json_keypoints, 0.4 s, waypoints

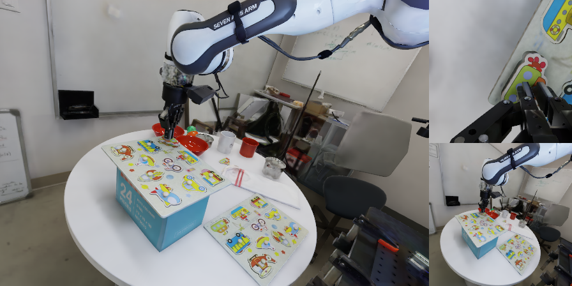R 735 124 197, -1 0 -100, -47 88 0, 12. Camera 254 499 485, 56 -72 -42, -69 -68 24
{"arm": {"points": [736.2, 124.5, 316.6, 742.9, 109.9, 196.6, 727.8, 138.3, 196.6]}}

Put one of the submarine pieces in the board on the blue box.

{"arm": {"points": [736.3, 125.2, 310.9, 740.2, 115.9, 190.9, 730.7, 133.6, 190.9]}}
